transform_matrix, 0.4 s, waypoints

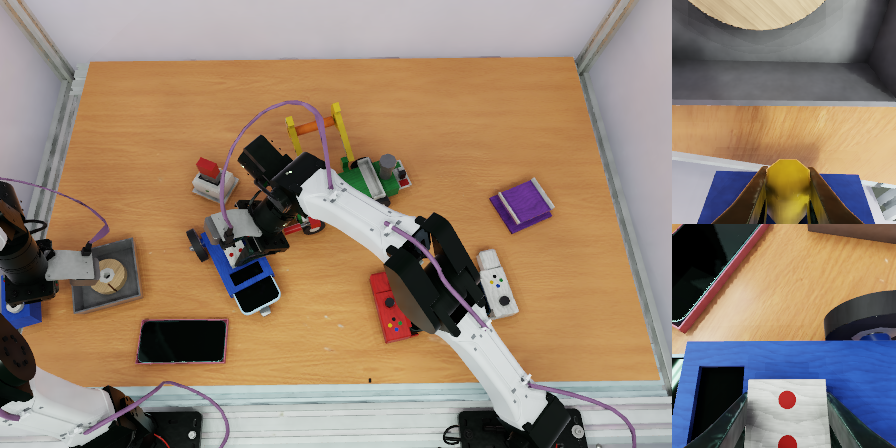R 296 166 55, -35 64 -69, 88 48 0, 36. L 230 494 49, -13 21 -97, -95 -30 6, 20. Camera 0 -3 863, 40 -1 -92, -1 -100 1
right matrix: -0.324 0.880 -0.347 0.296 0.608 0.475 0.636 0.166 0.725 -0.005 -0.689 0.055; gripper: 0.036
left matrix: 0.282 -0.951 -0.130 0.230 -0.928 -0.305 0.214 0.494 -0.243 0.060 -0.968 0.049; gripper: 0.020

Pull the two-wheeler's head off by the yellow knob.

right matrix: -0.324 0.880 -0.348 0.296 0.608 0.475 0.636 0.166 0.725 -0.005 -0.689 0.055; gripper: 0.021
left matrix: 0.326 -0.942 -0.082 0.242 -0.915 -0.336 0.223 0.507 -0.238 0.002 -0.971 0.039; gripper: 0.008
